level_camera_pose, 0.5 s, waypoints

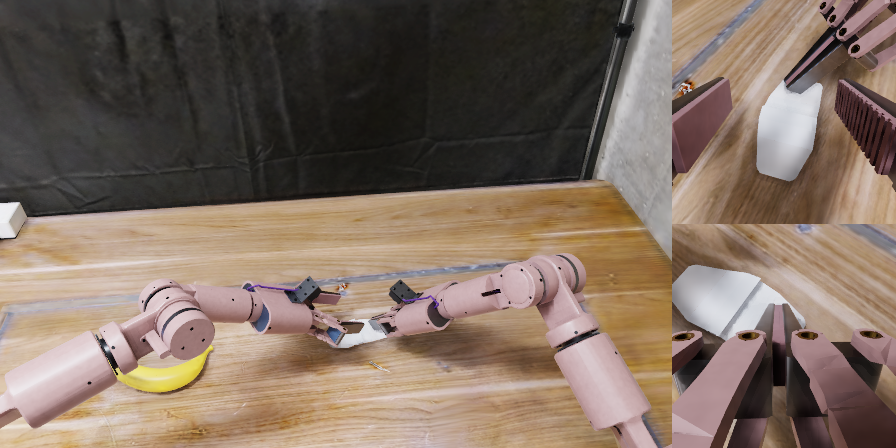R 54 748 610, -49 75 45, 68 1 73, 0. L 0 707 598, 70 58 42, 51 0 -86, 64. Camera 768, -2 65 76, 100 2 0
R514687403451575545568501573000 L500677400570558542551500414064

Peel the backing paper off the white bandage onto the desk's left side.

R514687404445575536555500583000 L501681399570558541551499414063
